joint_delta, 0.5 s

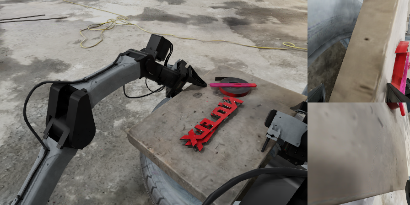R joints -40 76 58 -22 -45 -99, 347 -368 242, 87 19 -45, 49 -27 83, 98. L joints -25 139 139 -42 47 -51, 494 -138 234, 15 -88 -45, -3 -46 89, 65. Camera -126 -109 630, 79 15 -59, 18 -98 0

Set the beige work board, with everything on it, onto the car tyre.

R473509484522414492498 L448526533527507474494
